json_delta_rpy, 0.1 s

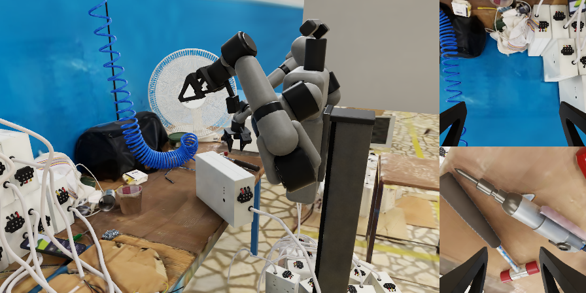R 317 -255 100, 10 -7 -99, 75 66 3, 50. L 275 246 438, 80 -1 -61, 2 100 0, 89. Camera -151 1093 633, 35 -87 -34, -93 -37 0

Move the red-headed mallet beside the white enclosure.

{"right": {"position": {"x": 1.7, "y": -13.2, "z": -6.5}, "rotation": {"roll": -0.9, "pitch": -0.6, "yaw": 6.1}}}
